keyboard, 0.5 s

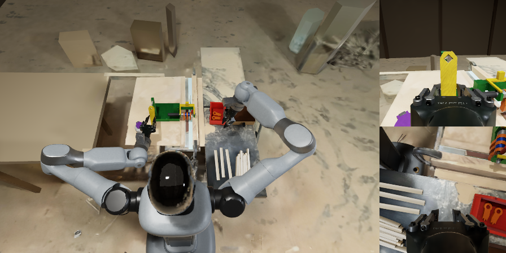R 220 1054 631, -21 98 -5, -20 1 98, 29. L -214 1046 684, 12 21 97, 99 0 -12, 34. Camera 1215, 1 86 51, 100 -2 0

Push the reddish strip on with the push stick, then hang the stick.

L> f1 w10 x34
